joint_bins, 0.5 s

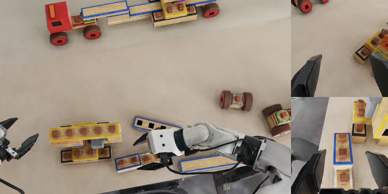R joints -57 -61 68 -18 52 7 36, 205 18 74, -13 85 -51, 99 14 -2, 55. L joints -48 107 -77 9 -86 -16 -48, 287 281 120, 65 -56 -51, -65 -76 0, 62. Camera 70 17 929, 31 -3 -95, -10 -100 0

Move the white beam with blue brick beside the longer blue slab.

138 159 139 142 106 123 108 176 128 128 128 128 128 128 128 195
